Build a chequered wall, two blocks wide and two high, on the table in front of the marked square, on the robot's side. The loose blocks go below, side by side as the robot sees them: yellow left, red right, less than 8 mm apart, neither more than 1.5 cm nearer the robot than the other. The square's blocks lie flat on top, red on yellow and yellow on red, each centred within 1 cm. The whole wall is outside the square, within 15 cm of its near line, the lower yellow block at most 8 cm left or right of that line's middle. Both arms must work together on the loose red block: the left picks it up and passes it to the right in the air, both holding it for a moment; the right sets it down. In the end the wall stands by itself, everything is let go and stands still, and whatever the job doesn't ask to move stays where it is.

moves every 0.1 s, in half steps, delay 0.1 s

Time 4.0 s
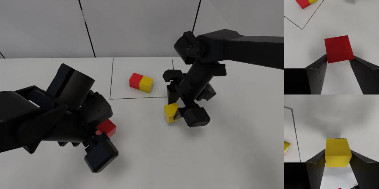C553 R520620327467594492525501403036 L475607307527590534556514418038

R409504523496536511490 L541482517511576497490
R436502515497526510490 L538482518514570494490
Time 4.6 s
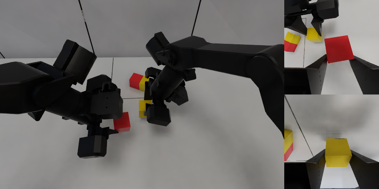C553 R502622331459591499502500400036 L484603311548586519499523403038

hold
hold
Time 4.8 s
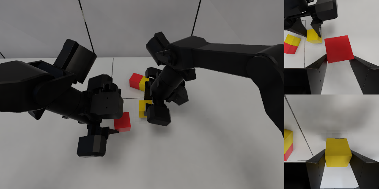C553 R502622331459591499502500400036 L484603311548586519498523403038

hold
R497518503
R496536505
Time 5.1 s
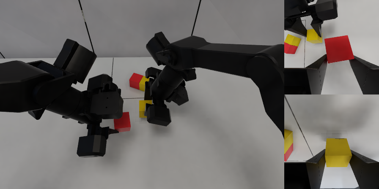C553 R502622331459591499502500400036 L484603311548586519498523403038

R497542503
R499534502
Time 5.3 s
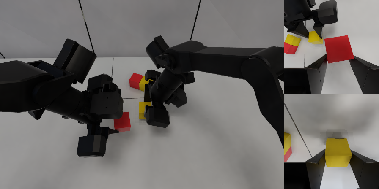C553 R502626331459591499502500400036 L484603311548586519498523403038

R500518500501500498534
R500506500501500498534
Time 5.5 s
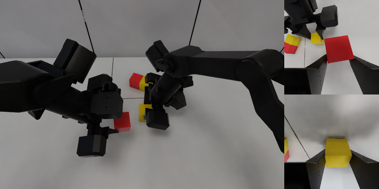C553 R502629331460591499502500400037 L484603311548586519498523403038

R498500499500500500532
R498500499500500500511
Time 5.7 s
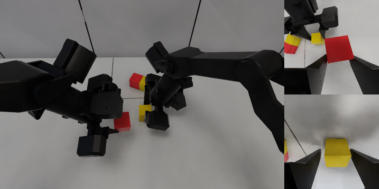C553 R502629331460592499502500400073 L484603311548586519498523403038

R500478500
R500456500
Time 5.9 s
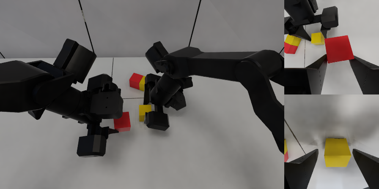C553 R502629331460592499502500400069 L484603311548586519498523403038

R512420483508498502500
R526400464513496506500
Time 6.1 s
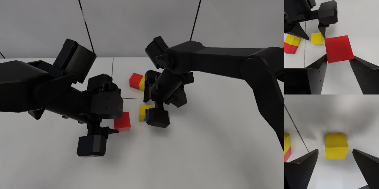C553 R503621330459591500502501400069 L484603311548586519498523403038

R540396446518496510500 L522498505500502500490
R547400437520496511500 L541496511498506499490
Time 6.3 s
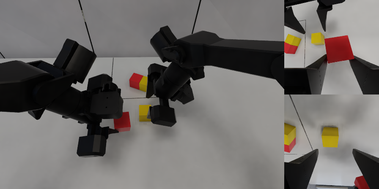C553 R506610325456590505503507400069 L485602311548585519497523403038

R549406434520494509500 L570494518498512499490
R547408437520494509500 L585492523498516499490
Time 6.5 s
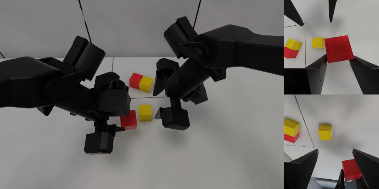C553 R510603321454588509504512401069 L490602312549585517495523403038

R536432453517496507500 L574492519500512500490
R526454466511498506500 L554494515500508500490
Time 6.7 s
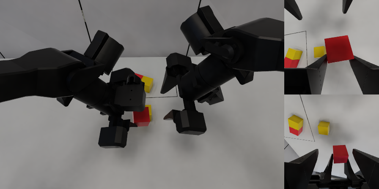C553 R515592314450585515506521402069 L500601315550585514489522403038

R512480483 L525500508
R502494492 L508500502
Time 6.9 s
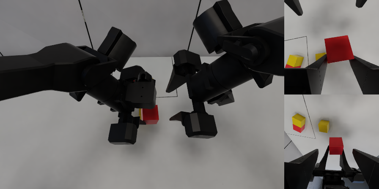C553 R517590312450585517506523403069 L503601316550585513488522403038

hold
hold
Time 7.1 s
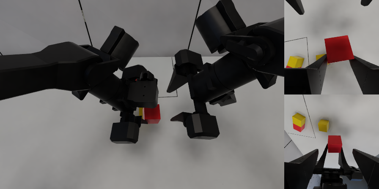C553 R517590312449585517506523403069 L503601316550585513487522403038

hold
R489518503
R477534505
R470546507
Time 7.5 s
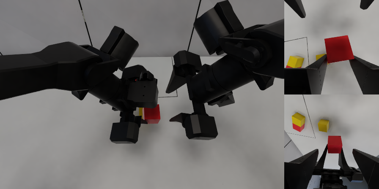C553 R515593312449585517506523403069 L503601316550586513487522403038

R472548508
R477542507500500500491
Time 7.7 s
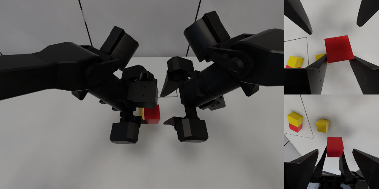C553 R512596313449585517506523403069 L503601316550586513487522403038

R479536506500500500491
R488520505500500500460
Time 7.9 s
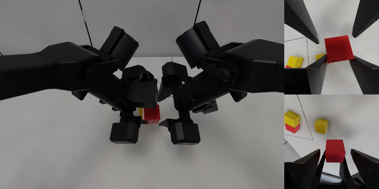C553 R510601314449585517506523403059 L503601316550586513487522403038

R495508503498502499460
R497500501500502500460
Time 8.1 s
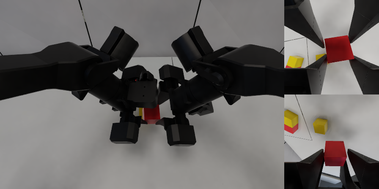C553 R509602314449585517506523403042 L503601316550586513487522403038

R498502499500500500464
R499502497500500500465
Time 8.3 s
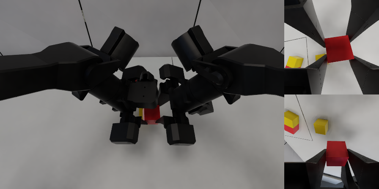C553 R509602314450585517506523403036 L503601316550586513487522403037

R501502498501500498465
hold
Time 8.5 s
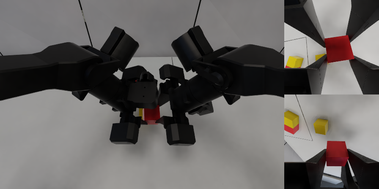C553 R509602314450585517505523403036 L503601316550586513487522403037

hold
hold
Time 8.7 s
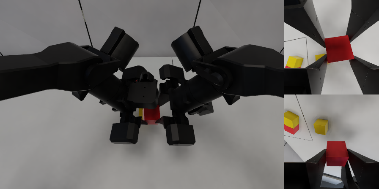C553 R509602314450585517505523403036 L503601316550586513487522403037

hold
L500500500500500500526
L501500498500500500526
L500498500500500500525
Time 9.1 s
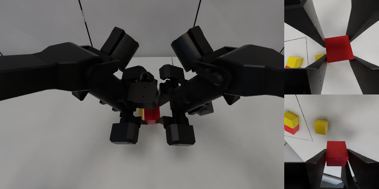C553 R509602314450585517505523403036 L503601316550586513487522403047

L501498498500500500505
L490482497
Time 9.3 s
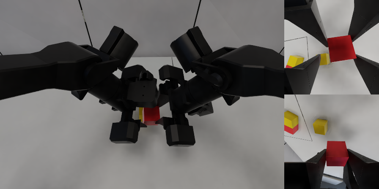C553 R509603314450585517506523403036 L503601316550586513488522403063

L479466493
R510514520492502498490 L449452503499490497500
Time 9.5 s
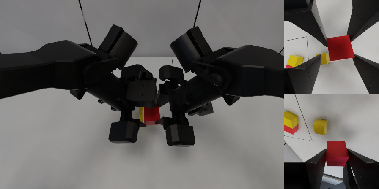C553 R509603314450585517506523403036 L502599316550586513488522403061

R519528540487504494490 L425448510497480497500
R533546567477506493490 L400476529494460494500
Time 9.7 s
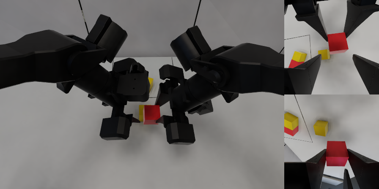C553 R510604316451586515505520402036 L496594316550585515492522403061

R540558584471506491490 L389502544492446493500
R538552573473504493490 L382518553492438491500
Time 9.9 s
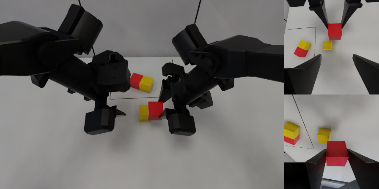C553 R514609323454589508503511401036 L486592320549585521507520402061

R527536553480502496490 L384514555492438491500
R509516524492502499490 L391514551493442489500
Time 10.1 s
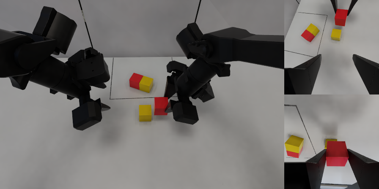C553 R518614330457590501502502400036 L474593325546584529529517406061

R501504509 L399512547495446490500
L424510534496460492500
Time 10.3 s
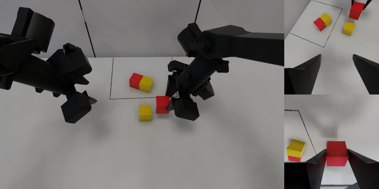C553 R519616332457590499502500400036 L463595331542583536548513413061

L447506523497472495500
L476504509499488497500
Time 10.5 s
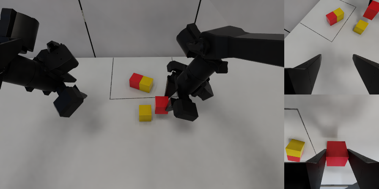C553 R518616331457590499502500400036 L456595334539582541560511421061

L493502502
hold
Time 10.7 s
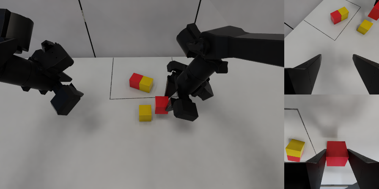C553 R518616331457590499502500400036 L454595335538582542563511423061

hold
hold
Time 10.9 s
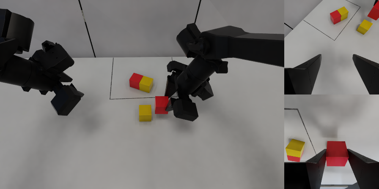C553 R518616331457590499502500400036 L454596335538582542563510423061

hold
R497520501
R493542502501498498490
R494552500
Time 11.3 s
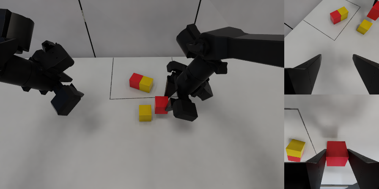C553 R518618332457590500502501400036 L454596335538582542563510423061

R494550500
R494538500
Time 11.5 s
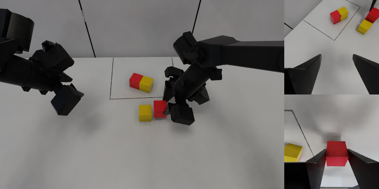C553 R517623332457590499503501400036 L454596335538582542563510423061

R496532499
R498516499498500499527 L515506511498496499500
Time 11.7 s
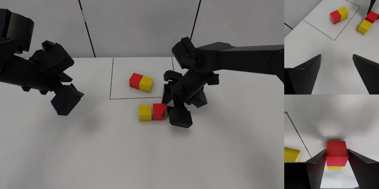C553 R517627332457590499502501400036 L454596335538582542563510423062

R501506498498498499527 L531514522496492499500
R501500498500498500526 L557526539492486499525
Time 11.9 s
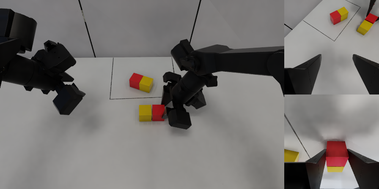C553 R516628332457590499503500400046 L456596336538583542563510423061

R501502498500500500506 L575534553487482500525
R501480498 L589536562488476498512
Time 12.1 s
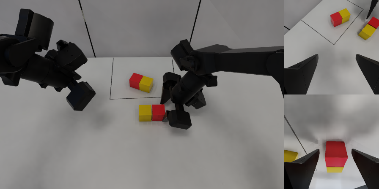C553 R517628332458591499503500400064 L462599340536584541567508426082

R500458500 L593538565490472499500
R524432491506504502500 L594540568492468499500
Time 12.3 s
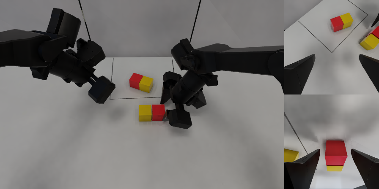C553 R517626332458591499503500400063 L471603347532586540573504432087

R550420482510510501500 L596538568494468498500
R585430470515518500500 L589536562497468497500
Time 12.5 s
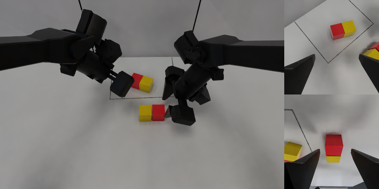C553 R521616330457590503500503400063 L484609355526587542582503443086

R602446463518524502500 L584534558497468497500
R614456459521528500500 L561528545499474497500
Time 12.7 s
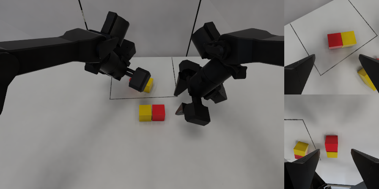C553 R528611328457590509495508400063 L490612360524587543586502449086

R613454461521530500500 L542518532501482498500
R607456461520530498500 L519510514500492500500
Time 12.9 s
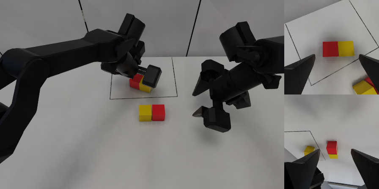C553 R539607324458589520484515402063 L496614364520587545590501457086

R600460463520528498500 L504502506
R576468472515522499500
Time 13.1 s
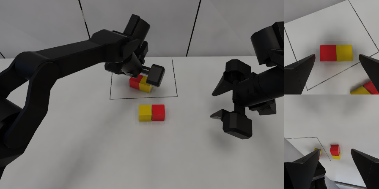C553 R549602320461587531475522406063 L498615365520587545591501459086

R555480480509516499500
R524490491504508499500
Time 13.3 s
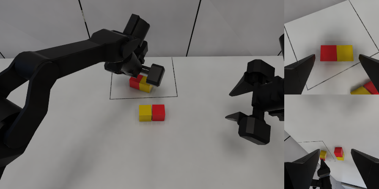C553 R557598317465585539467527410063 L497615365519587545591501459086

R508498496
hold
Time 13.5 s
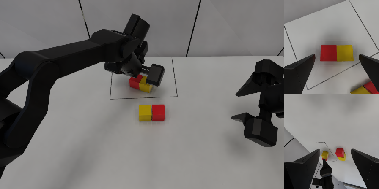C553 R559598317465585540466528410063 L497615365519587545591501459086

hold
hold
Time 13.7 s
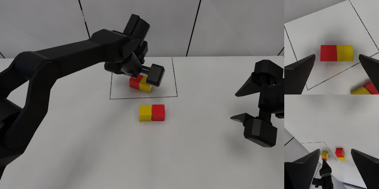C553 R559598317465585539466528410063 L497615365519587545591501459086

hold
L506510508498498499500
L513522517497498501500
L509530511
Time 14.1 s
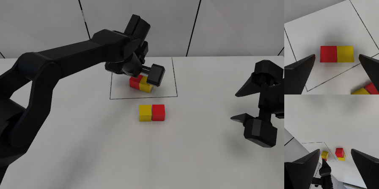C553 R559598317465585539466528410063 L498617366519588544591501460086

L505528504
L500530500
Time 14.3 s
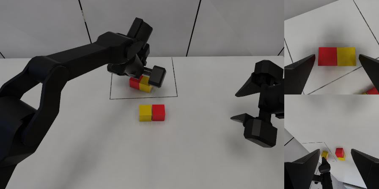C553 R559598317465585539466528410063 L499620367518588544591502460086

L500530500
L500534500
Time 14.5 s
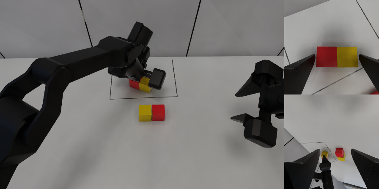C553 R559598317465585539466528410063 L499623367518588544591502460086

L500536500
L500520500499500497460
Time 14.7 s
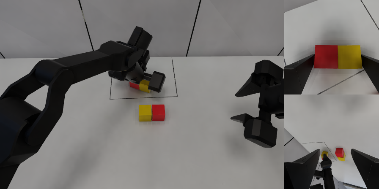C553 R559598317465585539466528410063 L499626367518588544591502460086

L500508500499500497460
L500502500500498500460
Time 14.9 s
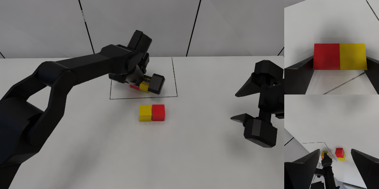C553 R559598317465585539466528410063 L498628367518588544592501460076

L501502498500500500460
L498476499500500500460
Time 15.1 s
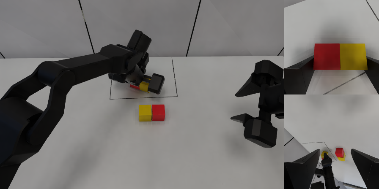C553 R559598317465585539466528410063 L498628367518588544592501460075

L501452498
L511424472498484499490
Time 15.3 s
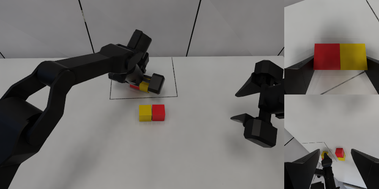C553 R559598317465585539466528410063 L498626366518588543592501460075

L521408446496468501490
L536436408496452499490
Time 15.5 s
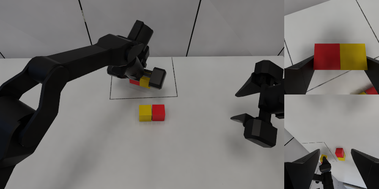C553 R559598317465585539466528410063 L500615362513589544595501469075

L540468389500444500490
L530492407503452499490
